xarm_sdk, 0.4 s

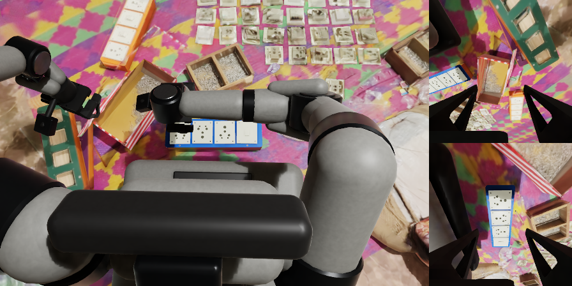R 317 83 183, 0 -1 -100, 100 1 0, 89. L 314 347 240, 0 0 -100, 35 94 0, 89. Camera -10 -31 986, 30 3 -95, 2 -100 -3
right.set_servo_cartesian([317.1, 82.9, 182.7, 179.9, 0.6, 90.5])
right.set_gripper_position(838)
left.set_servo_cartesian([313.8, 346.8, 240.1, 180.0, 0.0, 159.5])
left.set_gripper_position(839)

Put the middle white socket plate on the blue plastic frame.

finish()
